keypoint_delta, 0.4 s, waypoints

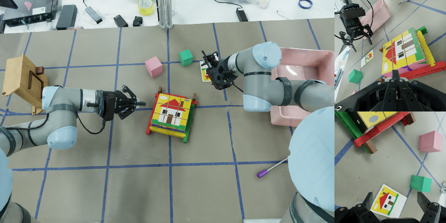R 138 726 494, -41 83 38, -52 -55 66, 87. L -124 699 349, 85 49 17, -20 61 -77, 0. Camera 801, -4 91 41, 100 4 0

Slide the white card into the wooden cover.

R487513595604500482508570410 L500499501500498502499504495
